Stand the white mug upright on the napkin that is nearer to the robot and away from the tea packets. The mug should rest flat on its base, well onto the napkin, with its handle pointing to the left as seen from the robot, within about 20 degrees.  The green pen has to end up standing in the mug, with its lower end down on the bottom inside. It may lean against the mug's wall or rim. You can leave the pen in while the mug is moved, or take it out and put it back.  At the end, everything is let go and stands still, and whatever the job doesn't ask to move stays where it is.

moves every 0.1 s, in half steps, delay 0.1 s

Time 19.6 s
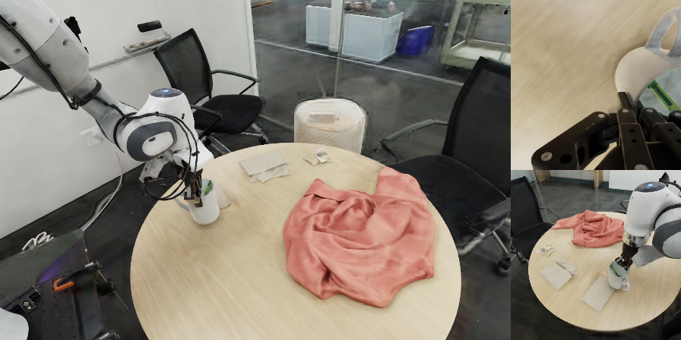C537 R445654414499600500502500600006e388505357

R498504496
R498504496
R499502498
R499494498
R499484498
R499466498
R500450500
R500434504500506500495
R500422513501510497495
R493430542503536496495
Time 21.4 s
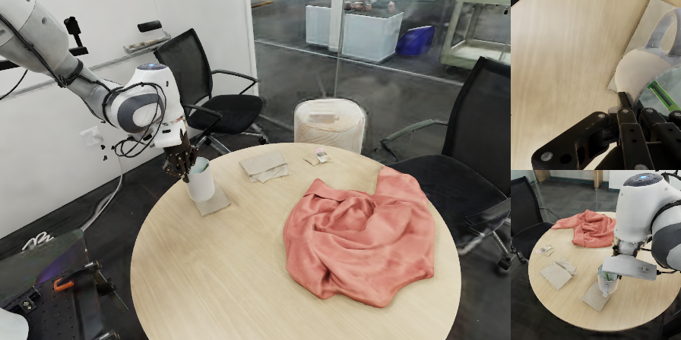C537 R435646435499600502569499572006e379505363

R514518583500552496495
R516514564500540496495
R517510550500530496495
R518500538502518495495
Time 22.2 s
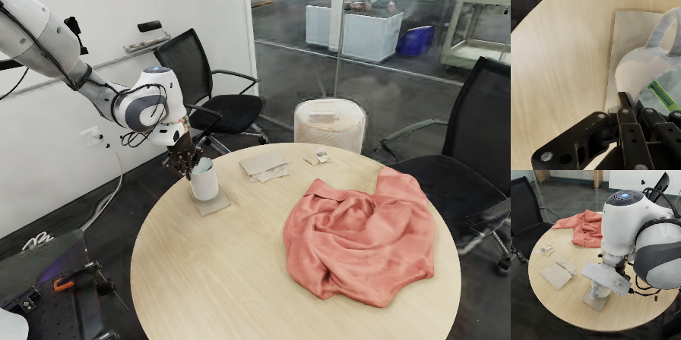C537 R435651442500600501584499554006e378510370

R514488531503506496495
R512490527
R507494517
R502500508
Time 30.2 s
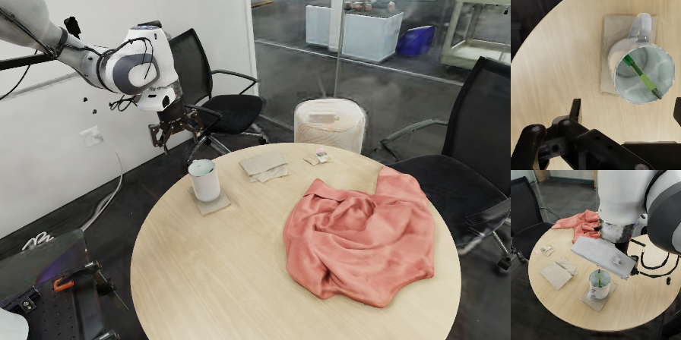C537 R435627444501600501586499550089e373501360

done
